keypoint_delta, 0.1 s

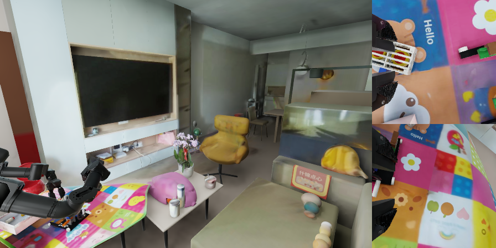R -687 782 1136, -20 86 47, 95 29 -12, 46. L -1068 957 1246, 12 99 1, -54 7 -84, 31. Camera 1021, 0 24 97, 100 0 0

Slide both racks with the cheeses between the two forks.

R500500500496499501504501500 L487496495521499504503498503
